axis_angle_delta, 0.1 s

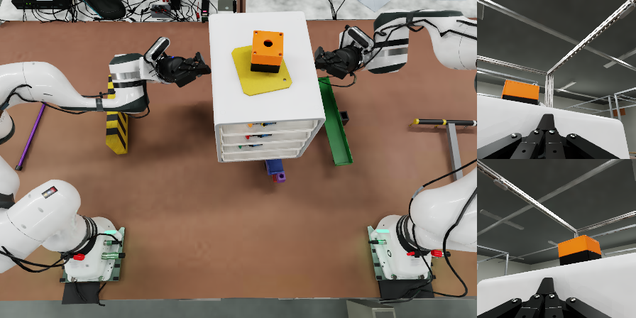R 433 -201 385, -48 72 50, 82 57 -3, 0. L 410 110 396, -43 -73 53, -86 51 1, 0. Camera -98 20 1039, 36 0 -93, -1 -100 -1

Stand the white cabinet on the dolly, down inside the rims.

right position: -0.8 1.5 3.2; rotation: 0.73 -0.64 0.25 2.8
left position: -0.1 -5.3 2.0; rotation: -0.04 -0.06 1.00 1.1; gripper: 0.0
